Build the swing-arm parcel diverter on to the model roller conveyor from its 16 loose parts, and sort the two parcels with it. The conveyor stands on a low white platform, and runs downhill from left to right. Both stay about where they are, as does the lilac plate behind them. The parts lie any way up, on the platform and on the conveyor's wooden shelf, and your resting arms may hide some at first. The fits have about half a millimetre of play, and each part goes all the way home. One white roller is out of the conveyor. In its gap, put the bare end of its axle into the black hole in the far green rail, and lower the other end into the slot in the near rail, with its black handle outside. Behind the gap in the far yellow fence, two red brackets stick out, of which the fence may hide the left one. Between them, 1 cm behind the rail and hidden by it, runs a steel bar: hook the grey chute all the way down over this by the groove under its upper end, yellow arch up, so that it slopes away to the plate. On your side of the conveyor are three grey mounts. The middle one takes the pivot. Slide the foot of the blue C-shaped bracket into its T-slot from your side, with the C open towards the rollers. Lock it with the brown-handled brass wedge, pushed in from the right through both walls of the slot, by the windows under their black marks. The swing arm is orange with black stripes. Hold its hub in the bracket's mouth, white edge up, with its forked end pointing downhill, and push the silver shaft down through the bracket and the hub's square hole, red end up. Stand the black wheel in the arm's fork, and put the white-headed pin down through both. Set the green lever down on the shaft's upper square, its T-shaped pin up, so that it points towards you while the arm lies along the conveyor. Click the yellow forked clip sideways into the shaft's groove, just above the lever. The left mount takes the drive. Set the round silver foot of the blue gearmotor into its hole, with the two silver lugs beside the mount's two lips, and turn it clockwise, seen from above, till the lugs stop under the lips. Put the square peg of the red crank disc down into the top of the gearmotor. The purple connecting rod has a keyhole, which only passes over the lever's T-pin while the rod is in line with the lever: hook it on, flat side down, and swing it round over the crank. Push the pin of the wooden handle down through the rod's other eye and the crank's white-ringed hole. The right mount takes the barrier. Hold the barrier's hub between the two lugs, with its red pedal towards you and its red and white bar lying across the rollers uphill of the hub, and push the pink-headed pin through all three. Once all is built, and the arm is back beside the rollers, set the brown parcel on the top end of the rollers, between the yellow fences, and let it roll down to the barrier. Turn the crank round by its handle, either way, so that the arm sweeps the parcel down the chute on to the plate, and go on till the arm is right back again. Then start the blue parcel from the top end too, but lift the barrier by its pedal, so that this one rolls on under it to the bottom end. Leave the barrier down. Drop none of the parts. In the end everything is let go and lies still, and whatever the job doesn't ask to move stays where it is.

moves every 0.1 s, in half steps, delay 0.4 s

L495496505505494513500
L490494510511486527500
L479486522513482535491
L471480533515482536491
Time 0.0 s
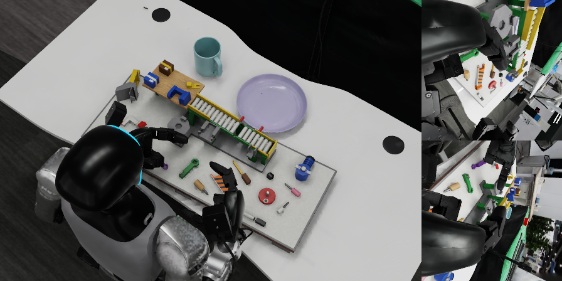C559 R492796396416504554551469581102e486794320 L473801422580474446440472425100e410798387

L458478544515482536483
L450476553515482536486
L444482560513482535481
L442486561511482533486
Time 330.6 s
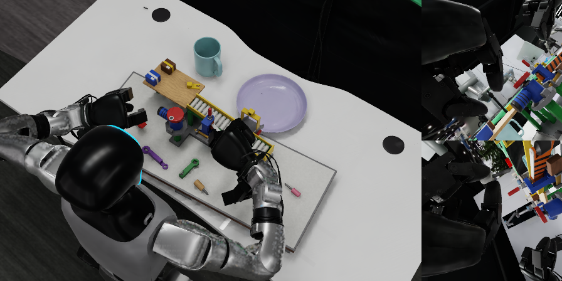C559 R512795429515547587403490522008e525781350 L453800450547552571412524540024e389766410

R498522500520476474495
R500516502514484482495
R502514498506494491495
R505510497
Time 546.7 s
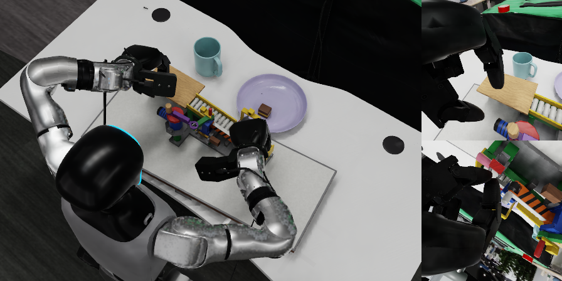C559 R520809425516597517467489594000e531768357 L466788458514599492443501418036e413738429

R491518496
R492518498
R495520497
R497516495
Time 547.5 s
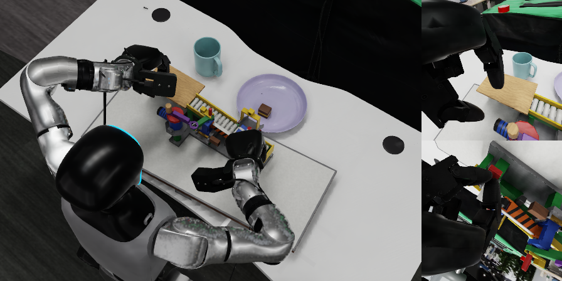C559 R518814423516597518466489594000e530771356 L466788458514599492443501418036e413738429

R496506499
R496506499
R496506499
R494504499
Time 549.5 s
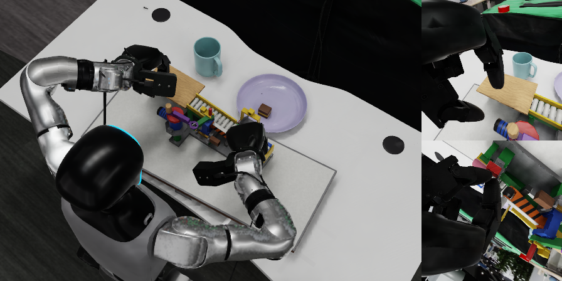C559 R519809425517597518465489593000e531768356 L466788458514599492443501418036e413738429

R511468449502498502515
R507476458502498502512
R507480467502498502516
R508484473502500502515
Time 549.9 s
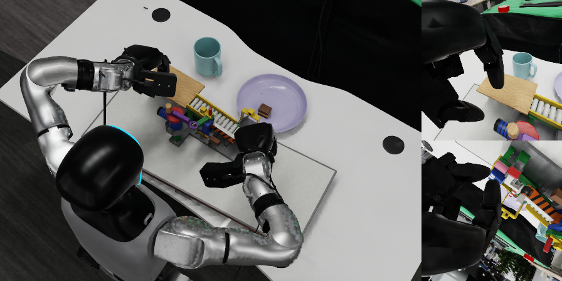C559 R524801417518597516466491594009e533762349 L466788458514599492443501418036e413738429

R507488477502500502512
R506490481502500502509
R506490483502502502507
R507492485502502502506
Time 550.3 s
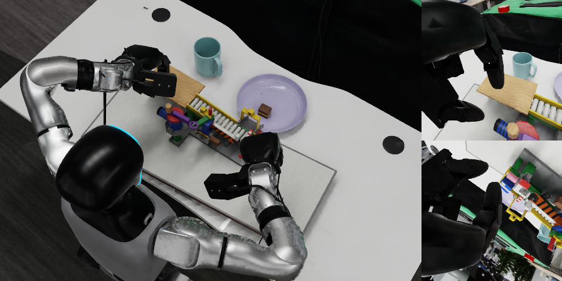C559 R526797410518597516465491593020e533757341 L466788458514599492443501418036e413738429

R507492487502502502505
R507494485502502502505
R507494487500502502505
R504496493500502502505
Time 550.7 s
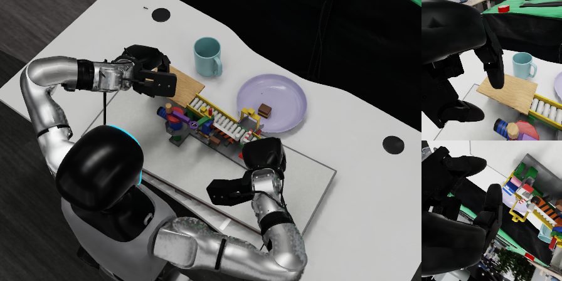C559 R527796406517597517465490593024e533754337 L466788458514599492443501418036e413738429

R502496498
R504496499
R506498499
R506498499
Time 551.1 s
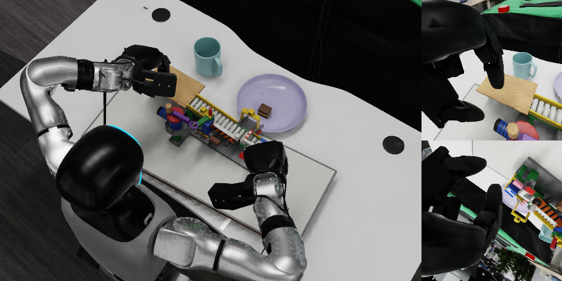C559 R527796404517597517465490593024e532753335 L466788458514599492443501418036e413738429

R504498501
R504500499
R504500499
hold
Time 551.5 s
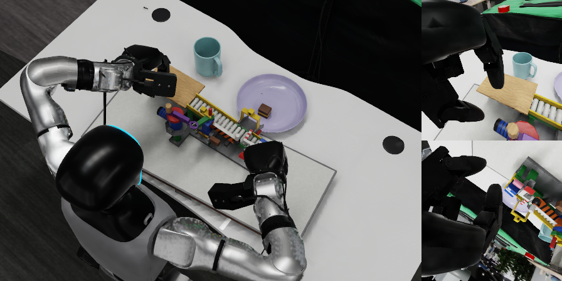C559 R527795404516597517465490593024e532752335 L466788458514599492443501418037e413738429

hold
hold
hold
hold
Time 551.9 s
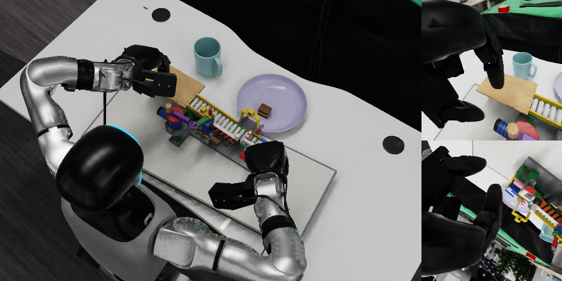C559 R528795404516597517466490593024e532752335 L466788458514599492443501418037e413738429

hold
hold
hold
hold
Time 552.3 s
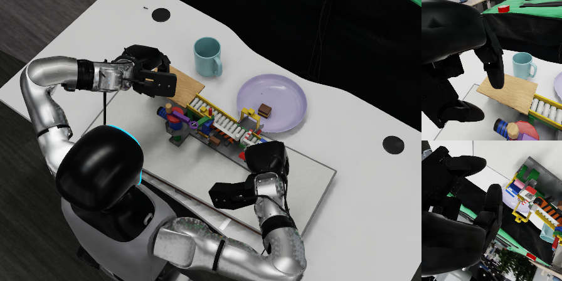C559 R528795404516597517466490593024e532752335 L466788458514599492443501418037e413738429

hold
hold
hold
hold
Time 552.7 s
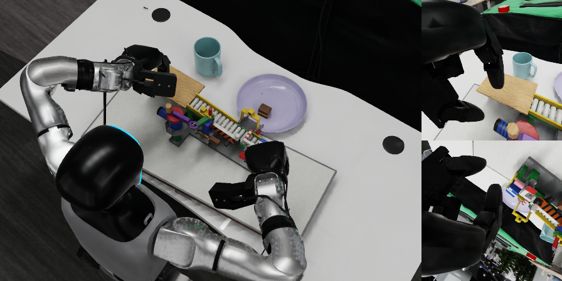C559 R528795404516597517466490593024e532752335 L466788458514599492443501418037e413738429

hold
hold
hold
hold
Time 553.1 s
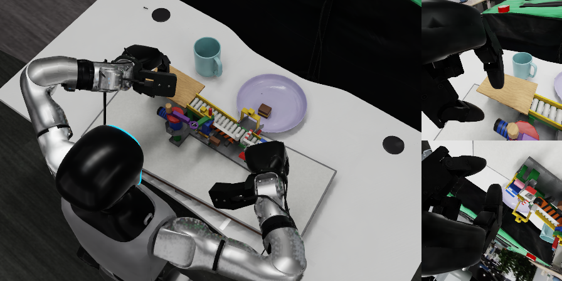C559 R528795404516597517466490593024e532752335 L466788458514599492443501418037e413738429

done
